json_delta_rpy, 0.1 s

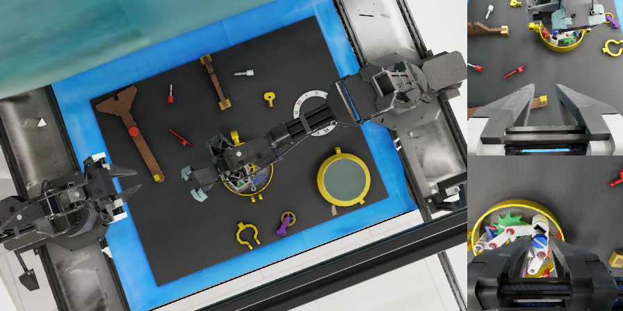R -32 37 86, 2 9 -100, 98 20 3, 18. L 2 248 247, 0 -77 -63, -100 -1 1, 25. Camera -108 43 1361, 7 -2 -100, -35 -94 0

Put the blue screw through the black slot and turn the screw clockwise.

{"right": {"position": {"x": 0.0, "y": 0.1, "z": 0.4}, "grip": 0.00}, "left": {"grip": 0.45}}
